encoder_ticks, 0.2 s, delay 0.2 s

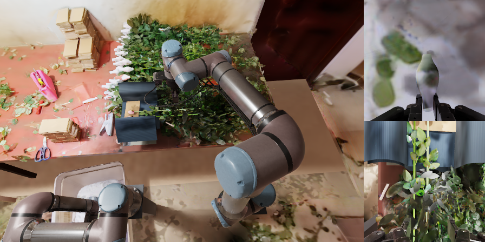R joints 113 -79 90 -101 -90 112, 464 40 1026, 0 -1 -100, 100 4 0, 57. L joints 178 10 100 -199 -90 -4, -118 692 238, 0 0 -100, -100 -4 0, 18. Camera -102 15 1847, 46 0 -89, -3 -100 -1
3338,1145,3075,898,1028,3320,57,4074,2161,3186,-222,1025,2005,18

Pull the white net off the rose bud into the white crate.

3338,1133,2955,1030,1028,3320,79,4074,2174,3171,-219,1025,2005,37
